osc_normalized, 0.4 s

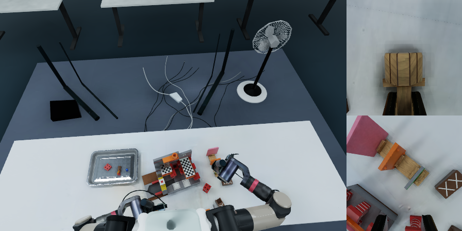R 342 -317 167, 34 0 -94, -66 -71 -24, 40. L 152 117 17, 5 -26 -96, -98 -17 0, 16. Camera -96 -14 1426, 57 -3 -82, -8 -100 -2

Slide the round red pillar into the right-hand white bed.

[0.000, 0.000, 0.000, 0.000, 0.000, 0.000, -0.62, -0.002, -0.001, 0.000, 0.000, 0.000, 0.000, -0.13]
